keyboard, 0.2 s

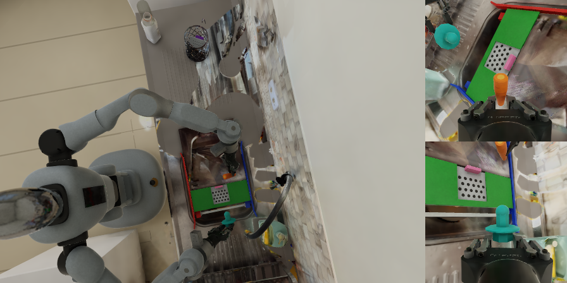R 91 1353 -257, 56 76 33, 79 -61 7, 38. L 106 1387 -25, 10 79 -61, -58 54 61, 21. Camera 1456, 1 100 9, 100 -1 0

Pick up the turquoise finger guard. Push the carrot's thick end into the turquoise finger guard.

R> a6 r7 w22 i8 q2 j1 x38 L> d3 r2 s12 k6 q5 j4 x21
